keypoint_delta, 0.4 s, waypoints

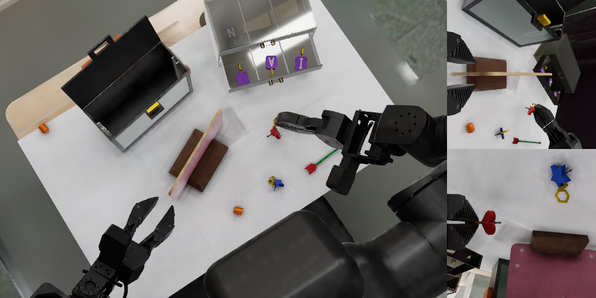R 132 1280 273, -69 66 29, -61 -75 25, 3. L -127 1187 70, 40 63 67, 86 0 -51, 30. Camera 1338, 0 99 16, 100 0 0

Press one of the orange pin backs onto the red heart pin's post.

R476487478492492502507501514 L425516547460527506417539470
